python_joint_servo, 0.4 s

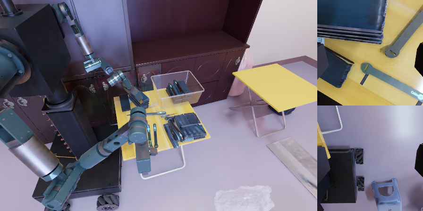R joints -70 73 99 -112 17 133 -5, 426 -414 295, 0 -1 -100, 2 -100 1, 80. L joints -104 -98 157 -87 11 110 -99, 409 151 147, 24 30 -92, 59 -80 -10, 80. Camera 439 -738 920, 10 71 -69, 99 -14 0
right.servo_j([-1.230, 1.281, 1.735, -1.955, 0.290, 2.325, -0.079])
right.gripper.move(0.080)
left.servo_j([-1.816, -1.704, 2.740, -1.519, 0.184, 1.915, -1.725])
left.gripper.move(0.080)

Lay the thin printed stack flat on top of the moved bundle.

left.servo_j([-1.948, -1.703, 2.679, -1.318, 0.051, 1.598, -1.220])
